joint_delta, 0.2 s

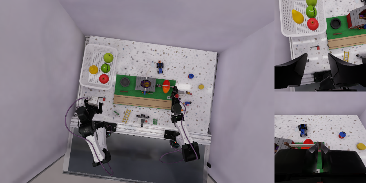R joints 20 76 30 35 19 4, 387 -217 154, 98 2 -19, 2 -100 0, 6. L joints 26 47 62 -61 24 23, 205 338 238, 75 -9 -66, -12 -99 0, 67. Camera 274 52 1429, 4 1 -100, 13 -99 -1

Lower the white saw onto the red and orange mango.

R501515489524499500494 L500500500500500500499
